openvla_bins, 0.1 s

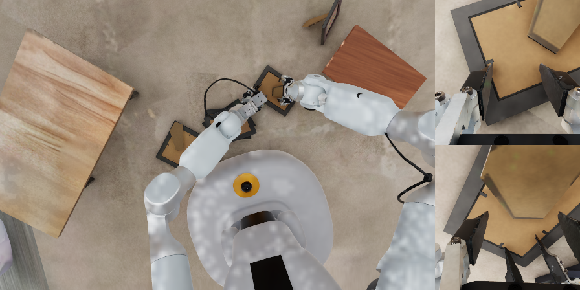R 257 -229 1091, -13 -22 97, 0 98 22, 69. L 193 -229 1112, 53 -55 65, 60 78 18, 46. Camera 1162, -1 21 -98

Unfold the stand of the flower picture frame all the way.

125 128 131 129 115 125 186 128 128 128 128 128 128 123
